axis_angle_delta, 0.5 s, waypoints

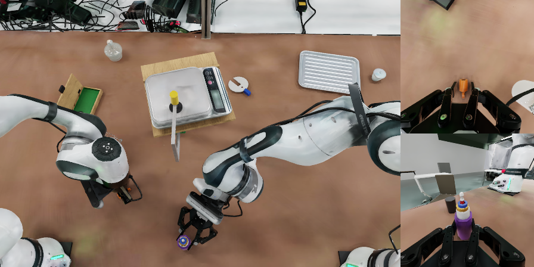R 66 60 48, -75 53 -40, 58 81 -1, 41. L 224 295 18, -10 13 -99, 81 58 0, 41. Camera 3 0 1023, 42 2 -91, 3 -100 -1

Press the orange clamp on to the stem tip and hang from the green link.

right position: 0.0 0.0 0.0; rotation: 0.20 0.80 -0.56 0.1; gripper: 0.0
left position: -0.2 0.1 -0.2; rotation: -0.96 0.24 0.15 0.4; gripper: 4.1
